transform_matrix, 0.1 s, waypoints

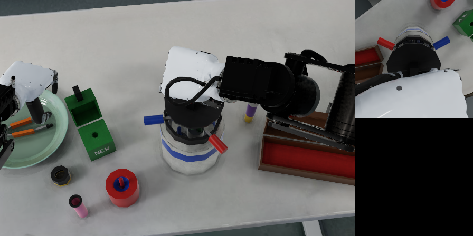R 477 1 210, 9 -4 -99, 47 88 1, 13, tips -26 121 183, -32 161 205, -38 125 157, -59 130 148, -79 136 140. L 559 285 91, 2 -19 -98, 98 -20 6, 44, tips 9 110 196, 11 186 203, 23 127 151, 45 133 145, 66 138 140. Camera 82 64 888, 47 -4 -88, -8 -100 0
right matrix: -0.878 0.470 0.094 0.477 0.468 0.883 -0.042 0.001 -0.103 0.007 -0.995 0.210; gripper: 0.013; thumb: -0.026 0.121 0.183; index: -0.032 0.161 0.205; middle: -0.038 0.125 0.157; ring: -0.059 0.130 0.148; little: -0.079 0.136 0.140
left matrix: 0.212 0.977 0.022 0.559 0.960 -0.204 -0.189 0.285 -0.181 0.061 -0.982 0.091; gripper: 0.044; thumb: 0.009 0.110 0.196; index: 0.011 0.186 0.203; middle: 0.023 0.127 0.151; ring: 0.045 0.133 0.145; little: 0.066 0.138 0.140

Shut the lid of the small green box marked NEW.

right matrix: -0.877 0.470 0.099 0.476 0.468 0.883 -0.044 0.001 -0.108 0.008 -0.994 0.210; gripper: 0.000
left matrix: 0.436 0.899 0.043 0.568 0.898 -0.437 0.055 0.257 0.068 0.015 -0.998 0.122; gripper: 0.050
